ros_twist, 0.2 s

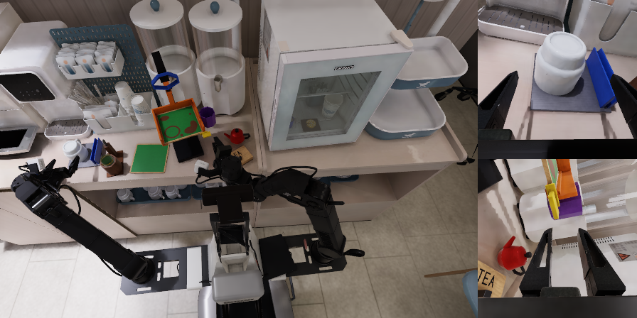R 347 28 195, 95 31 -5, 12 -22 97, 28. L 411 629 76, 98 -6 -19, -3 -98 18, 99. Camera -162 -17 917, 51 -4 -86, -10 -100 -2

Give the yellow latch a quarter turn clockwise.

right_twist: {linear: {x: 0.018, y: 0.031, z: -0.022}, angular: {x: -0.42, y: -0.17, z: -0.04}}
right_gripper: {position: 0.026}
left_twist: {linear: {x: 0.000, y: 0.000, z: 0.000}, angular: {x: 0.00, y: 0.00, z: 0.00}}
left_gripper: {position: 0.100}
